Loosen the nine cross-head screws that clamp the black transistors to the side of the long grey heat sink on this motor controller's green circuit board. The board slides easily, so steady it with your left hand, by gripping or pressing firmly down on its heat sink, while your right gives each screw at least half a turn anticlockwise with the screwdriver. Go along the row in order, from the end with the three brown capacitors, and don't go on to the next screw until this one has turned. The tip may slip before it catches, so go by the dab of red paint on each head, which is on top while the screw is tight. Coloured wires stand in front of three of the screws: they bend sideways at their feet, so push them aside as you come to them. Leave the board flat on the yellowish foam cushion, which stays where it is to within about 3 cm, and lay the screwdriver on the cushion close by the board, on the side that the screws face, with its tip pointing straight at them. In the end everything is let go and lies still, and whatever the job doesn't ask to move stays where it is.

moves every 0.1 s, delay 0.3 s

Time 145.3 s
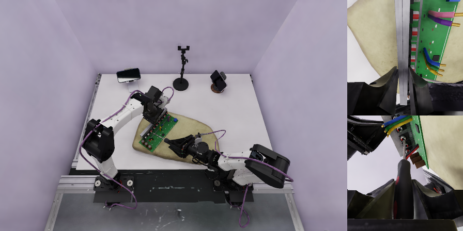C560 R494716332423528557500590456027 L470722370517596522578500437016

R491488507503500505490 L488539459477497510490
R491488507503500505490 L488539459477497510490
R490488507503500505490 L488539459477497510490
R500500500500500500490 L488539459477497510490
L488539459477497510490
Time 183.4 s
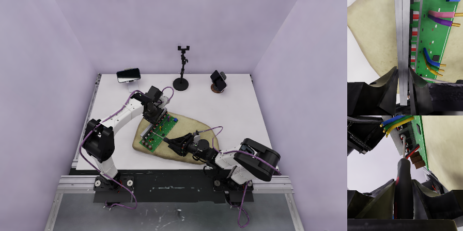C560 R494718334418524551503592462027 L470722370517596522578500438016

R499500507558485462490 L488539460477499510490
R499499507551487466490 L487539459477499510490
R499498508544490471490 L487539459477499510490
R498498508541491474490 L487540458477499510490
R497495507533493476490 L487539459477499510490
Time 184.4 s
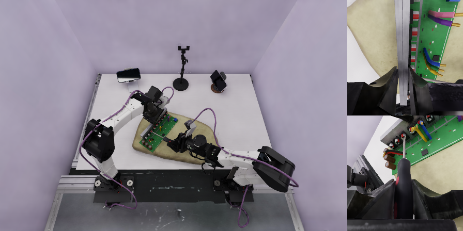C560 R495718335421532552560558555027 L470722370517596522578500438016

R497495505542488472490 L487539459477499510490
R497495505552483465490 L488539459477499510490
R497495505560479459490 L488539459477499510490
R496497506564478456490 L487539459477499510490
R494498506557480461490 L487539459477499510490
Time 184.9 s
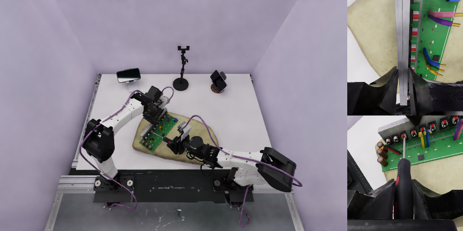C560 R495718335423533555562519576027 L470722370517596522578500438016

R492499506549483466490 L487539459477499510490
R491498503538489475490 L487539459477499510490
R489500500530494481490 L487539459477499510490
R489500499521496488490 L487539459477499510490
R491499501517496490490 L488539459477499510490
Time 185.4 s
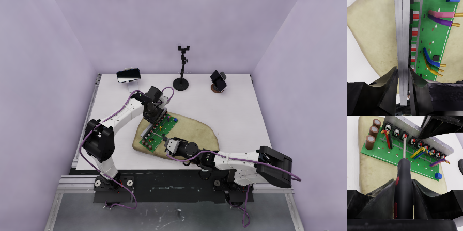C560 R495717337425533558536446576027 L470722370517596522578500438016

R493499500516495491490 L488539459477499510490
R493499498529488479490 L487539459477499510490
R493500498542483469490 L487539459477499510490
R495500499554479460490 L487539459477499510490
R496501499559477455490 L488539459477499510490
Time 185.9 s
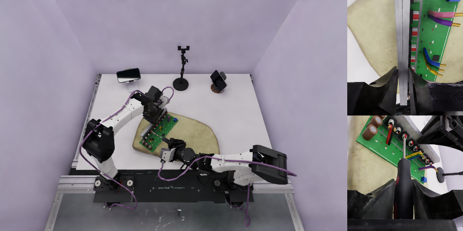C560 R495717336428531562521425562027 L470722370517596522578500438016

R496501499554480458490 L487539459477499510490
R496501499547484464490 L487539459477499510490
R497502498541487468490 L487539459477499510490
R497503498538488471490 L487539459477499510490
R497503498527491479490 L487539459477499510490
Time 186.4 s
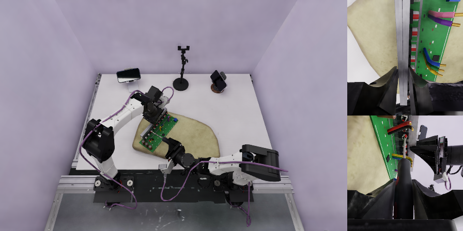C560 R494715336428527564471405508027 L470722370517596522578500438016

R497503498517494486490 L487539459477499510490
R497503498509496492490 L488539459477499510490
R498504498505497495490 L488539459477499510490
R500500500500500500490 L487539459477499510490
R500500500500500500490 L487539459477499510490
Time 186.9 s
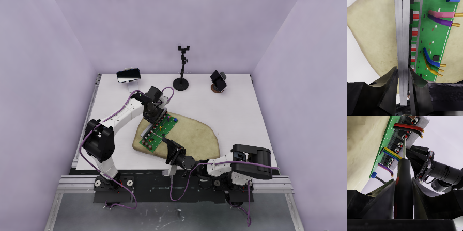C560 R493714335428525565451416478027 L470722370517596522578500438016

L487539459477499510490
L488539459477499510490
L487539459477499510490
L487539459477499510490
L487539459477499510490
L487539459477499510490
L487539459477499510490
L487539459477499510490
L487539459477499510490
L488539459477499510490
R503501500497499503490 L488539459477499510490
R505502500494497506490 L487539459477499510490
R508503500491496509490 L487539459477499510490
R508503500491496509490 L487539459477499510490
R508502496493497507490 L488539459477499510490
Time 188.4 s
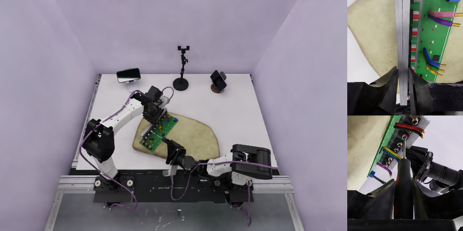C560 R493714335428525565451416477027 L470722370517596522578500438016

R507501493495498505490 L488539459477499510490
R506501492496498504490 L487539459477499510490
R507501491496498504490 L487539459477499510490
R507502491496499504490 L487539459477499510490
R507502489496498505490 L487539459477499510490
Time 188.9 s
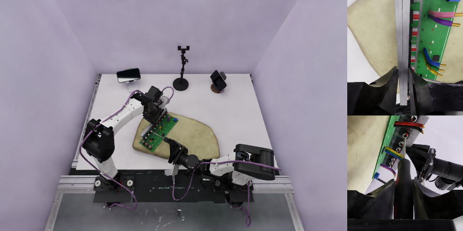C560 R496715336426523562457411482027 L470722370517596522578500438016

R506501490490500509490 L487539459477499510490
R507501493485502512490 L487539459477499510490
R505500496471507522490 L487539459477499510490
R504505496458510528490 L488539459477499510490
R503510496448513533490 L488539459477499510490
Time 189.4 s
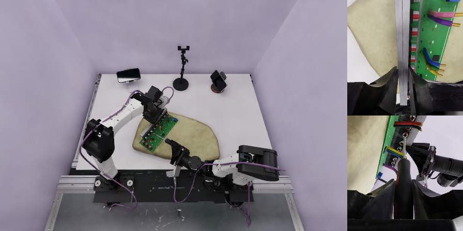C560 R498714334424521561465407488027 L470722370517596522578500438016

R500510496443514536490 L487539459477499510490
R498510496441514538490 L487540459477499510490
R498513495440514538490 L487539459477499510490
R499514495439514538490 L488539459477499510490
R498512494438513539490 L488539459477499510490
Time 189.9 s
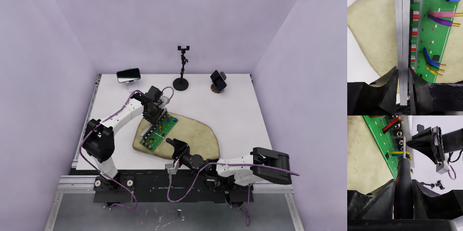C560 R500713334424522561506409540027 L470722370517596522578500438016

R496508493448511533490 L487539459477499510490
R493505491457508527490 L487539459477499510490
R491503490453508531490 L487539459477499510490
R500500500500500500490 L487539459477499510490
R500500500500500500490 L487539459477499510490
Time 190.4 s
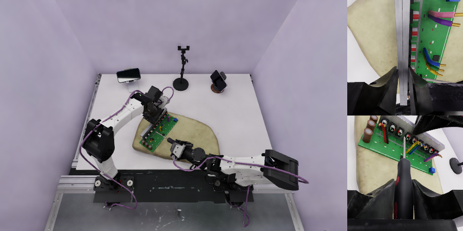C560 R501717334425527561548460578027 L470722370517596522578500438016

R500499499507498495490 L487539459477499510490
R498500498 L488539459477499510490
L488539459477499510490
R497500496495500503490 L487539459477499510490
R495500494490500506490 L487539459477499510490
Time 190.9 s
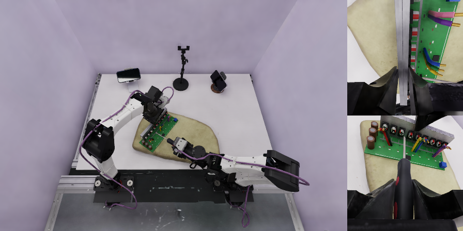C560 R501718334425528560553471580027 L470722370517596522578500438016

R494501492487500508490 L487539459477499510490
R494500493471504519490 L488539459477499510490
R494499493457508529490 L487539459477499510490
R495498494445512538490 L487539459477499510490
R495497493439514543490 L487539459477499510490
R494499490436513546490 L487539459477499510490
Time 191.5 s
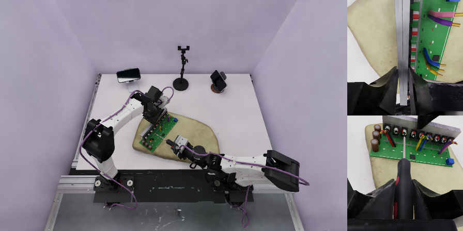C560 R500719332424529558559495581027 L470722370517596522578500438016

R494501488434513547490 L488539459477499510490
R495501488433513548490 L488539459477499510490
R494500489433514548490 L487539459477499510490
R495497491433514548490 L487539459477499510490
R496494493434515549490 L487539459477499510490
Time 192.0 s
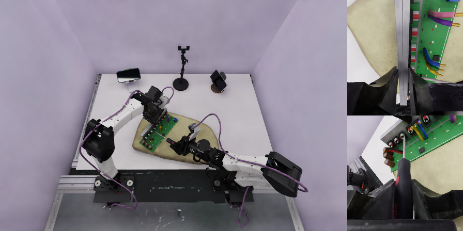C560 R499718332422527556555573541027 L470722370517596522578500438016

R496492498445513541490 L487539459477499510490
R495491501457511534490 L487539459477499510490
R494490502473506523490 L487539459477499510490
R500500500500500500490 L488539459477499510490
R500500500500500500490 L488539459477499510490
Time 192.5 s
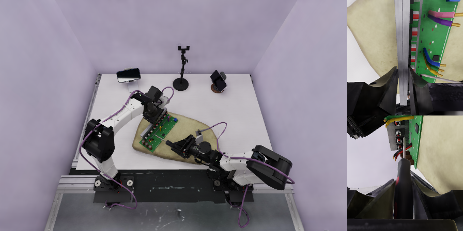C560 R496719330420527553512595470027 L470722370517596522578500438016

L487539459477499510490
R499501499 L487539459477499510490
R500502499 L487539459477499510490
R500502499 L487539459477499510490
R499503499515492488490 L487539459477499510490
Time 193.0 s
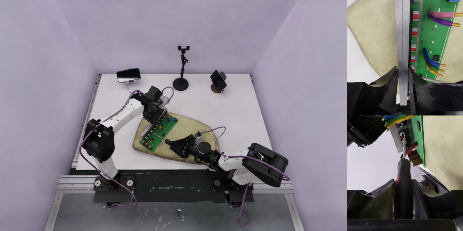C560 R496717331419525554505593465027 L470722370517596522578500438016

R499503499532485476490 L487539459477499510490
R499502498547481466490 L488539459477499510490
R498500497556479461490 L487539459477499510490
R499506494559478457490 L487539459477499510490
R501513495560480453490 L487539459477499510490
R503514493550484460490 L488539459477499510490
R507509494541489469490 L488539459477499510490
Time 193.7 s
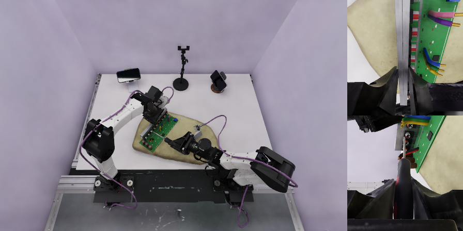C560 R496715332419524553536592513027 L470722370517596522578500438016

R509506497529494479490 L487539459477499510490
R507503500500502499490 L487539459477499510490
R504503500474509517490 L487539459477499510490
R503505500452514531490 L487539459477499510490
R502506498440516540490 L487539459477499510490
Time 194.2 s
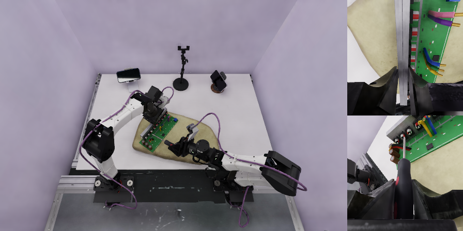C560 R497717330419526552556562555027 L470722370517596522578500438016

R500503496435516545490 L487539459477499510490
R497496495434516549490 L488539459477499510490
R496490498446514542490 L487539459477499510490
R495487502457511535490 L487539459477499510490
R494486503474507524490 L487539459477499510490
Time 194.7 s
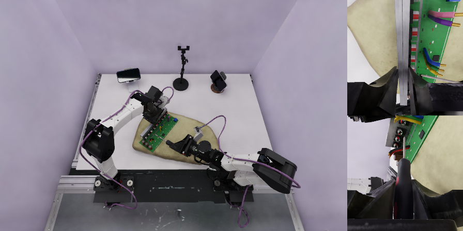C560 R497720329420528554529595493027 L470722370517596522578500438016

R495491502485503515490 L488539459477499510490
R495497501492501508490 L488539459477499510490
R495498502496500504490 L487539459477499510490
R494500501498499503490 L487539459477499510490
R493499502 L487539459477499510490
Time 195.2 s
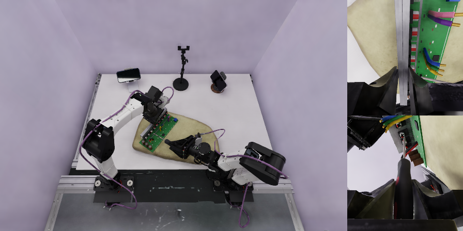C560 R495717331419524554499591459027 L470722370517596522578500438016

R491498503 L487539459477499510490
R491496503 L487539459477499510490
R490494503501498502490 L488539459477499510490
R491496503 L488539459477499510490
R491497503 L487539459477499510490
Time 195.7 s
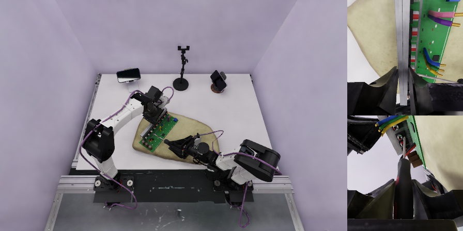C560 R494719332420525554499590457027 L470722370517596522578500438016

R491499503 L487539459477499510490
R491498503 L487539459477499510490
R491498503 L488539459477499510490
R490498503 L487539459477499510490
R500500500500500500490 L487539459477499510490
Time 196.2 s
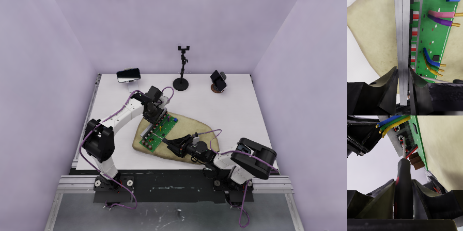C560 R492719333419525554498590457027 L470722370517596522578500438016

L487539459477499510490
R501500500 L487539459477499510490
R502500499 L487539459477499510490
R503500499 L487539459477499510490
R503500499 L488539459477499510490
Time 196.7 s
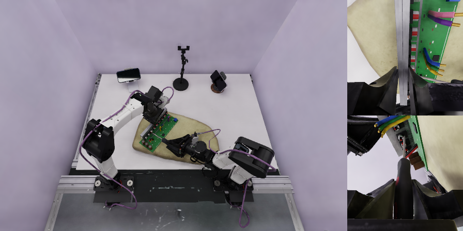C560 R492719333419524553498590457027 L470722370517596522578500438016

R506500499500500500490 L488539459478499510490
R509499498500499500490 L487539459477499510490
R509499498 L487539459477499510490
R509499495501498500490 L488539460477498510490
R508500492502497499490 L488539459477499510490
R509501489503496498490 L488539459477499510490
R508501490503496498490 L487540459477499510490
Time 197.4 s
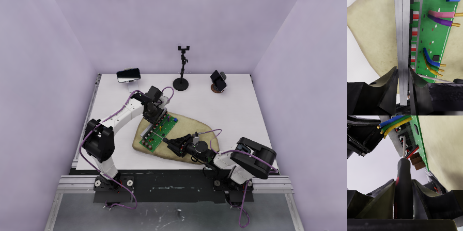C560 R493718333419523554497590457027 L470722370517596522578500438016

R508501490505496496490 L487539459477499510490
R508504490507496494490 L487539459477499510490
R510505489508495492490 L488539459477499510490
R509507489508495492490 L487539459477499510490
R508506491510495489490 L487539459477499510490
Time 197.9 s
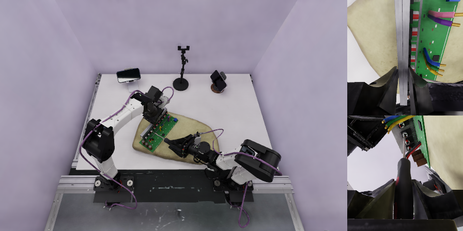C560 R495716331418521553498592461027 L470722370517596522578500438016

R506506494512494487490 L487539459477499510490
R506505495513494486490 L488539459477499510490
R504507496523491478490 L488539459477499510490
R502509496534488470490 L487539459477499510490
R500509497543486464490 L487539459477498510490
